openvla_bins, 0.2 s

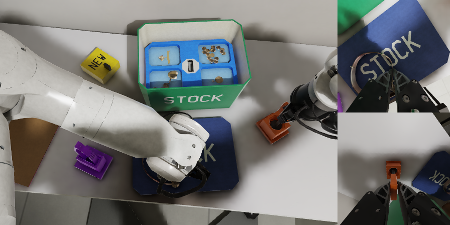R 286 -3 728, -9 26 96, -85 48 -21, 13. L 27 134 763, 8 29 95, 85 49 -22, 1. Camera 787, 0 -40 -92

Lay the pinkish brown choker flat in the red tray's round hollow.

128 118 107 128 129 128 0 122 120 113 129 133 141 0
